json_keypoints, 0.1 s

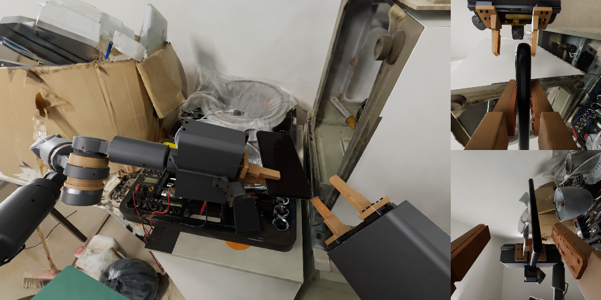R 375 -26 225, 61 77 18, -5 26 -96, 49. L 371 63 234, 32 -91 -27, -7 27 -96, 8. Base. Head 24 44. Camera 140 23 506, 66 34 -67, 39 -92 -7
{"right": {"points": [301.9, -119.0, 203.8, 376.9, -35.5, 258.4, 373.4, -17.3, 191.7]}, "left": {"points": [332.4, 172.2, 267.0, 370.3, 67.2, 220.6, 372.2, 59.7, 247.9]}, "base": [0.0, 0.0, 0.000], "head": [0.420, 0.760]}

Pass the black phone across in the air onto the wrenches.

{"right": {"points": [301.7, -123.3, 207.4, 376.8, -39.9, 262.5, 373.2, -21.5, 195.0]}, "left": {"points": [331.5, 175.7, 269.4, 369.6, 69.7, 227.0, 370.9, 64.4, 246.2]}, "base": [0.0, 0.0, -0.001]}
